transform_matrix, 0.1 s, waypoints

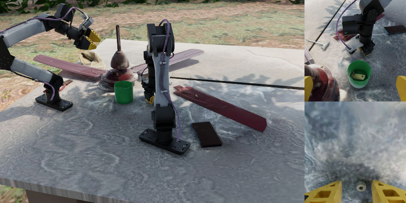R 261 -106 14, 0 0 -100, 87 -50 0, 30. L 171 154 289, 45 -79 -42, -87 -49 1, 93. Camera -837 -781 711, 74 47 -48, 53 -85 -1
right matrix: 0.501 0.865 -0.005 0.261 0.865 -0.501 -0.001 -0.106 -0.003 -0.003 -1.000 0.014; gripper: 0.030
left matrix: 0.208 -0.871 0.445 0.171 -0.359 -0.491 -0.793 0.154 0.910 0.005 -0.415 0.289; gripper: 0.093

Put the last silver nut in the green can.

right matrix: 0.501 0.865 -0.005 0.262 0.865 -0.501 -0.008 -0.109 -0.009 -0.001 -1.000 0.013; gripper: 0.031
left matrix: 0.201 -0.871 0.448 0.171 -0.356 -0.491 -0.795 0.153 0.913 0.000 -0.409 0.289
